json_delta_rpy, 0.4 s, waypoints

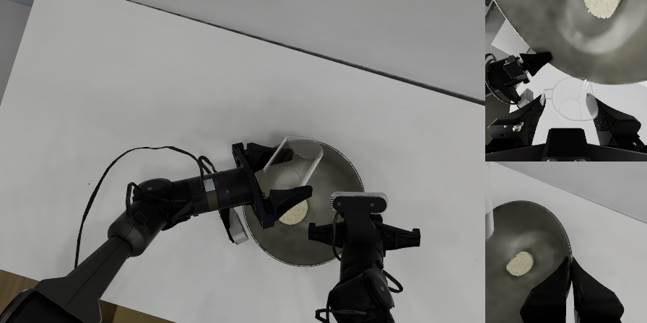R 410 -101 135, 54 -4 -84, 26 -94 21, 3. L 427 26 170, 51 -84 -18, 59 50 -63, 78. Camera 388 99 953, 4 1 -100, 32 -95 0

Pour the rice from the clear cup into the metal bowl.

{"right": {"position": {"x": -0.2, "y": -0.2, "z": -0.1}, "grip": 0.00}, "left": {"position": {"x": 2.0, "y": 0.6, "z": -1.1}, "rotation": {"roll": 1.3, "pitch": -0.7, "yaw": 0.0}, "grip": 0.50}}
